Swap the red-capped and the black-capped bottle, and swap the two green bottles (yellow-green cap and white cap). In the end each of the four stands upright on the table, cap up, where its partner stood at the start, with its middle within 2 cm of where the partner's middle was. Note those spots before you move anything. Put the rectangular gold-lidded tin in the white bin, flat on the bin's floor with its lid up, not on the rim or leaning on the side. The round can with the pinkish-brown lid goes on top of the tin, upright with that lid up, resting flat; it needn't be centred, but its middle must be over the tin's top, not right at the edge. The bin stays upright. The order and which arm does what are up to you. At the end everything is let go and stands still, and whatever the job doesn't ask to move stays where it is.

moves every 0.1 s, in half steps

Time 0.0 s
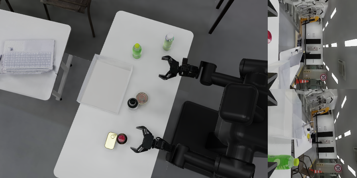C576 R532845376402506517517505598107e667824340 L492840271404489526526501596107e622828226

R522500519498510493482 L504508495497500490492
R543502538494518487482 L507516492496500483492
R556500548493522484486e550476521 L511516487495500481493e507490449
R558500550493522484500e553474536 L514520486493500478500e500488434
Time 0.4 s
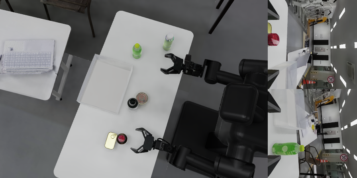C576 R540845384406516530531507595089e673821341 L493843269403502525525500597099e624826221

R549500539498516484500 L515516495492504482500
R550502541495518485500 L515516495495502481500
R555500547493522484500e537476525 L513518490493500478500e491488451
R551500546495520485500e537474538 L509514488495500481500e480488441
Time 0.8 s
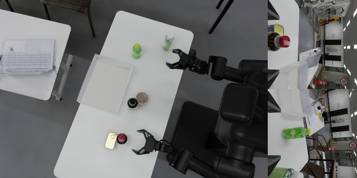C576 R551846393414528542545507589089e680817345 L496848267405518525526500597099e624824213

R546500542498516484500 L508516495494504483500
R551504550496520483500 L509522493493502478500
R546500548496520488500e521480528 L506518490495500481500e480492469
R539504549496520488500e514484540 L499512491496500483500e472494468
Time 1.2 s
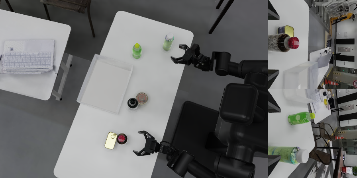C576 R560847403424539552558505581089e684814349 L498852265409534525526499596099e621823206

R529508546497514486500 L497514497493502484500
R523504541497512490500 L493510495494500487500
R516498536498512493500 L493508495495500490500
R510498523500508496500e501494526 L495502496
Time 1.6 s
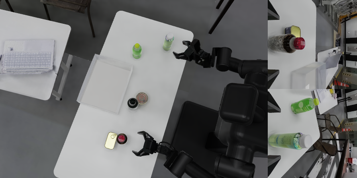C576 R565848410432545557565503576089e684813353 L497855265413543524527500596099e617823205

R502500518499506497500e497494531 L494500498500500496500e480498486
R500510517498506493500 L494504500498500493500e475498486
R497510518500506496500 L493502502498500495500
R495504517499504497500 L495502502500500496500
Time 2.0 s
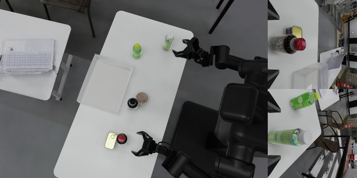C576 R565849413435548559568501573089e682813356 L496856264415546524527500596099e614823203

R498504516499506497500e490502520 L496502500500500496500
R497502518501506498500e491500522 L494502500498500495500
R497506514500504496500 L494502500
R496504509 L494498500
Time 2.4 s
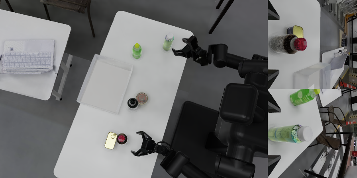C576 R564851416439550561571500571089e680814359 L496857265416550523527500596099e612824204

R498498506 Le490498492
Le492498493
hold
hold
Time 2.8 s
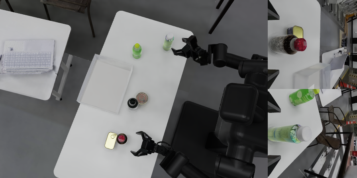C576 R564851416439550561571500570089e679815360 L495857265416550523527500596099e610824203

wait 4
R483516517 L476514508
R465532536 L450530513
R469520524 L461520511
R469518524 L461518513
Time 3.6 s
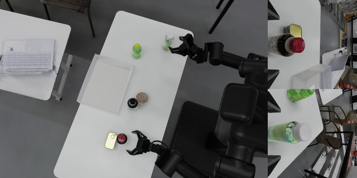C576 R560856422439550562571500570089e674817362 L488861266416550523527500596099e605825206

R459528533 L450528517
R462524532 L453526516
R466516526 L461520513
R472518523 L463518511e461500511
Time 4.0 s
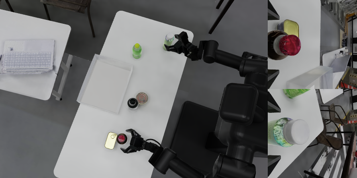C576 R554861428439550562571500570089e667819365 L479867269416550523527500596099e598827210

R479510515 L477512508e471498502
R490502505500498500460 L490502503498500499460
R494498500500498500460 L500500500501500498460
R496500499500500500460 L500500500501500498460
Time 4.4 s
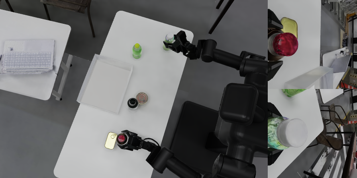C576 R552862429439550561571500570056e665820366 L477868270417550523527500596067e595826211

R496498499499500502460 L500500500500500500460
R499500497499500502460 L500500500500500500460
R499500497499500502460 L500500500500500500460
R499500497500500500460 L501500498500500500460
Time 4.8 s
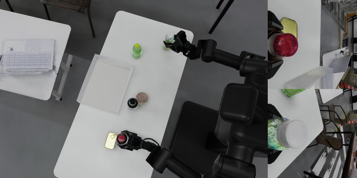C576 R552861429439550561571500570054e665819367 L477868270417550523527500596065e595826210

R498468499 L508468497
R496434499 L512434496
R497444503 L503442497
R497478501 L497476497
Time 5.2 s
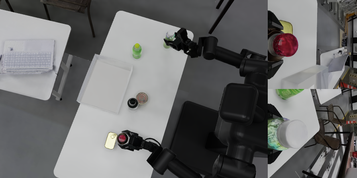C576 R552853429439550562571500570054e666819368 L479860269417550523527500596065e595826209

hold
hold
L498496499
L498496499
L498496499
L498496499
L498496499
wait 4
R473498504500492500490 L504498523500504500490
R445496509500482500490 L508496546500510500490
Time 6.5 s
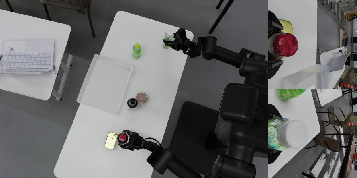C576 R548854429437551559568500573054e664819370 L479859271417550525529500596065e594826209

R430492515502478501490 L511498565500514500490
R426494518502478501490 L510500568500516500490
R431494516500482500490 L509502564500514500490
R433498517502482501490 L508506561500514500490
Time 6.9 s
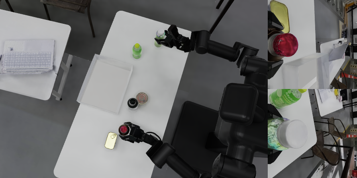C576 R534853431428550549556500583054e655817378 L481859284420550533538501592065e591826212

R428504513502478501490 L509514566503516499490
R435508513500480500490 L506514560502514501490
R447508516500488500490 L503514546500508500490
R458512514502492501490 L503516536
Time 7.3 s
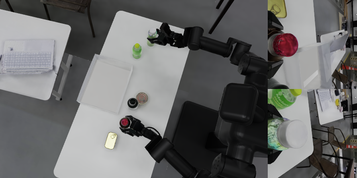C576 R522856433423550540546500589054e645816384 L482862294423550539545500589065e588827215

R467514508502494501490 L504514529500504500490
R474512507500496500490 L503514525e487498501
R479508505500496500490 L502510518e486496499
R486508503 L500510511
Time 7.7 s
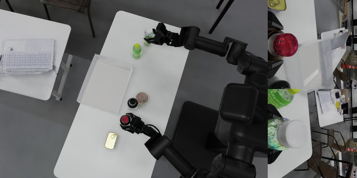C576 R518858434422550538543500590054e640815384 L482865298423550540546500589065e586827217

R491512501 L502512507
R493514502 L502514507
R493514502 L503514508
R495514502 L503512510
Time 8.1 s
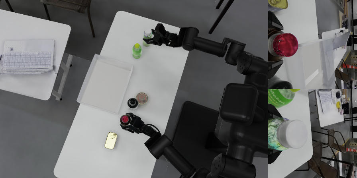C576 R516861434422550538543500590054e639816384 L482867298423550540546501589065e585827217

R496508500 L502506507
R498504499498500499535 L502504505502502501533
R500502500500500500535 L503504503502502501533e492496493
R500502500500500500530 L504506501501500498529e492496493
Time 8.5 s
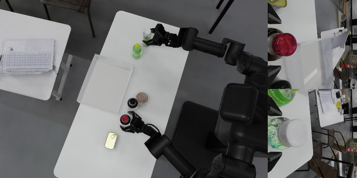C576 R516861434422550538543500590082e638816384 L482867299423549541547500588091e585826217

R500504500500500500511 L504510500497500497511
R500504500 L504508501
L506506502
L506506502
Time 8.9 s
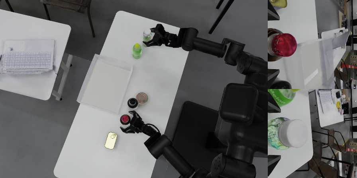C576 R516862434422550538543500590088e638816384 L482867299423550540546500589098e584826217

L506508502
L506508502
L506508500
L504508500
L504508500
L504508500
L504508500
L504508500
L504508501
L504506501
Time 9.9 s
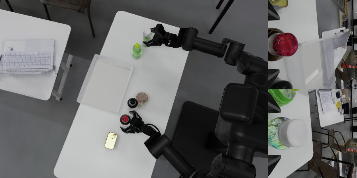C576 R516862434422550538543500590088e638816384 L482868299424550540547500588098e584826216

hold
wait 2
R511494494 L515486484
R520488488 L528472466
R531482482 L518472453496510499500
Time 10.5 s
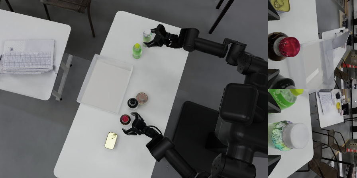C576 R517861432422550537543500590088e640816383 L485865296424551541547500588098e586826213

R535478477 L506478457493520497500
R531480469500508500500 L488476448488526498509
R525482465500514500500 L484474447485532494509
R513484449498514499506 L473472442483532493507
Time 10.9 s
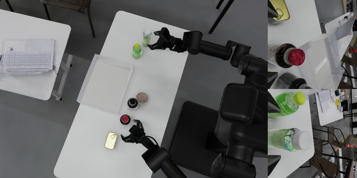C576 R523856427424550542548500588088e646818381 L486862287436558551564503577104e581818200

R510486446500514500506 L467472446484532496500
R501488442499514502505 L465476446484534496500
R499494437498516499500 L466482444485534494500
R492492437498516499500 L462484444485532494500
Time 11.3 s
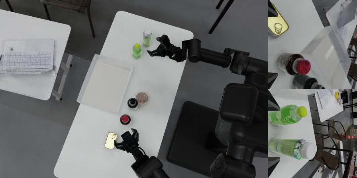C576 R524854414431551552559499580094e646822371 L481858276457567560584505554106e568805190

R485490438499514502500 L461484446484532496500
R480494447499514502500 L459488450484532496500
R476498452499512502500 L457492451483534493500
R472502461499510502500 L455498455483534493500
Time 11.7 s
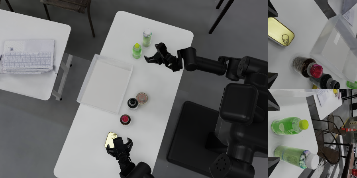C576 R521853405435550558566499575094e641826363 L476857267475575561594505533106e559796188

R474504468499510502500e469502492 L452500458487530495500
R481502482499508502500e479496509 L468502477493518497500
R483504493500504500500 L473508487493514497500
R487506499 L478514491493518497500
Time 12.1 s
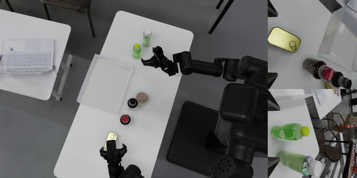C576 R516855401438550561570500571094e636826363 L469858260489581558599503514106e551793194

R486504497500504500500 L474514490494516498500
R488504498500506500500e483494515 L480510490494514498500
R489504500e487492523 L484510496494512498500
R493502506 L488512504496510499500
